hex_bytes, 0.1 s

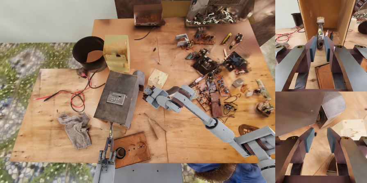R 42 690 268, -24 83 50, 64 -25 72, 29. L -156 705 2, 4 23 97, 100 2 -5, 17. Camera 814, -2 93 37, 100 2 0

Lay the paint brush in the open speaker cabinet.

7FE8068738218327D19ED7DC7E59237AE7D081FFFF
